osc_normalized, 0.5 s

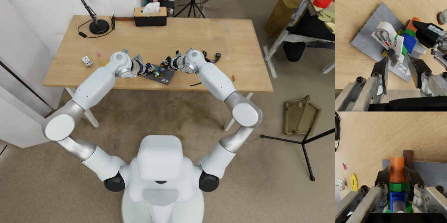R 645 6 45, 51 55 -66, -26 -63 -73, 20. L 568 60 68, 49 -42 -77, 20 -80 56, 28. Camera -131 -18 877, 48 -1 -88, 0 -100 1

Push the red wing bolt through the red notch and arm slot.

[0.000, 0.000, 0.000, 0.000, 0.000, 0.000, 0.84, -0.106, 0.189, 0.125, -0.170, 0.043, 0.187, 0.41]
